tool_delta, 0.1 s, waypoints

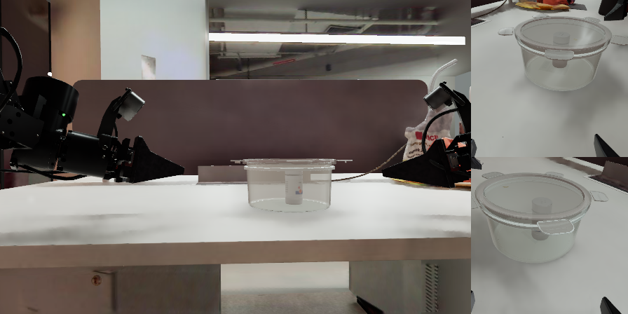R 246 27 448, -78 23 58, 59 -2 81, 88. L -109 27 466, 86 22 45, 48 -7 -87, 88. Camera 95, 0 1 100, 100 1 0

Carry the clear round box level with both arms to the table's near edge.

R487503532521498497500 L491501547481495510500
